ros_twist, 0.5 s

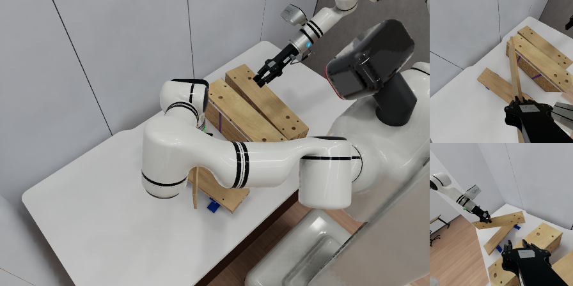R 367 -43 295, 18 81 -56, 79 -46 -41, 35. L 348 227 237, 24 -21 -95, -68 -74 -1, 8. Camera -90 553 1032, 42 -38 -82, -67 -74 0

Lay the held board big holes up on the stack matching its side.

right_twist: {linear: {x: -0.002, y: 0.062, z: 0.084}, angular: {x: -0.36, y: -0.56, z: 0.82}}
right_gripper: {position: 0.036}
left_twist: {linear: {x: 0.026, y: -0.195, z: 0.058}, angular: {x: -0.01, y: 0.00, z: -1.20}}
left_gripper: {position: 0.000}
